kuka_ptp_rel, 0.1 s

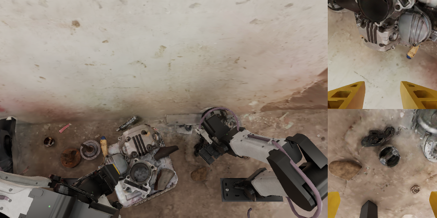R joints 36 85 23 -20 5 -8, 167 -234 -45, 15 2 -99, 68 -73 9, 93. L joints -106 71 68 -84 -34 47, 37 128 204, 53 -20 -82, -35 83 -43, 35. Camera -27 -47 893, 35 2 -94, 0 -100 -2

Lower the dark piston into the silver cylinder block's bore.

R: PTP_REL {A1 -2.02, A2 4.38, A3 -0.80, A4 4.87, A5 -0.22, A6 3.34}
R: GRIP(93.5)
L: PTP_REL {A1 -2.80, A2 3.38, A3 2.57, A4 -1.09, A5 0.17, A6 2.47}
